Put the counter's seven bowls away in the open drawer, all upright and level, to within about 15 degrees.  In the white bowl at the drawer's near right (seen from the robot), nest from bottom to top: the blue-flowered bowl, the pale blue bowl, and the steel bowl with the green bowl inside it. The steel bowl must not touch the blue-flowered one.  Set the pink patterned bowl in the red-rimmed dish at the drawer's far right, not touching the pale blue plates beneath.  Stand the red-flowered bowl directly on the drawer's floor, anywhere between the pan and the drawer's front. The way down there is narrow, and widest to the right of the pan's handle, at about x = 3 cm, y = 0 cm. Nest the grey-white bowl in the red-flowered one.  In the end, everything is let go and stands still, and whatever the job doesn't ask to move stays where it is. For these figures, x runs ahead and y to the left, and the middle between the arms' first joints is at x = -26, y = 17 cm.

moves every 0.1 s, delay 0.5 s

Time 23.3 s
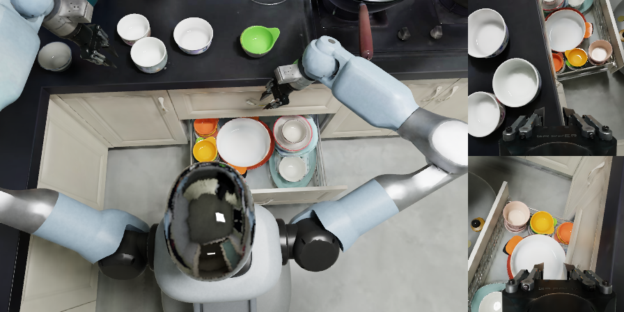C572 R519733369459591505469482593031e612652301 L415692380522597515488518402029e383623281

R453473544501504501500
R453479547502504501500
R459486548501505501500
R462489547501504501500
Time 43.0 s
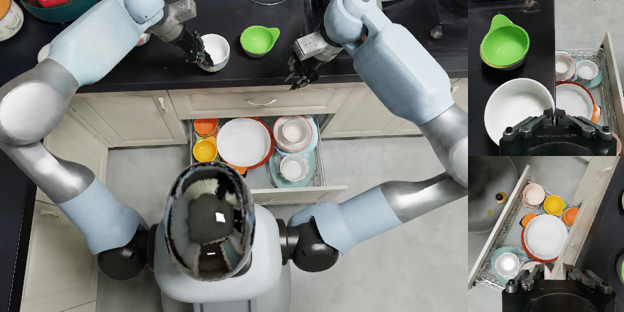C572 R537699365477597507454483587029e608634288 L485706386546588508507505400004e407620303

L499504499499500501506
L499503498
L499503499
L500504499
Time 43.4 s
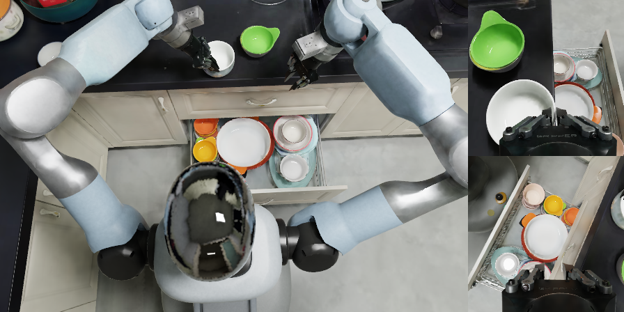C572 R537699365477597507454483587029e608634288 L488711386546588506505504400016e408622306

L500503499
L500502499
hold
hold
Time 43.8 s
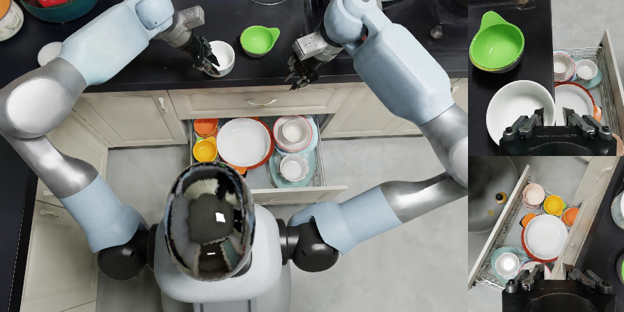C572 R537699365477597507454483587029e608634288 L488711386546589506505504400029e408622306

R492500503499503501500 L495492499
R484500506498505501500 L491484498
R471500512497507502500 L477473504501497499500
R461500516496509504500e470480518 L466469508502495499500
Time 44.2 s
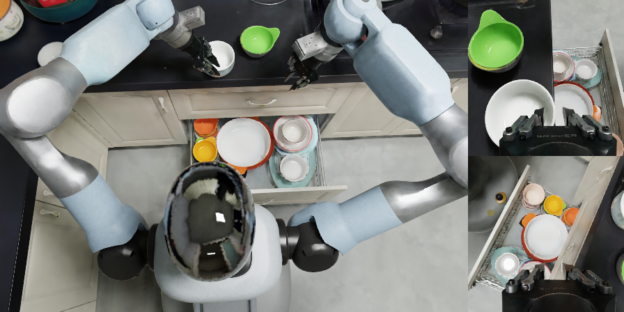C572 R537699365477597507454483587029e608633288 L488712386546589506505504400029e408622306

R453501520495512505500e463479523 L451479517502491500500
R452502523494514504500 L445491523502488500500
R449502523494514504500 L440498525501486500500
R447502524494513505500 L440497524502486500500
R452501522495512505500 L440496524502486500500
